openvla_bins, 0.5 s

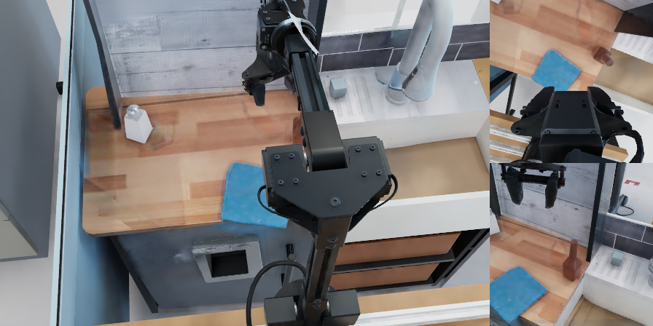R 42 -102 808, -2 52 86, 89 -38 24, 45. Camera 849, 0 -50 -87

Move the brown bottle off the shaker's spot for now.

164 127 185 167 123 140 202
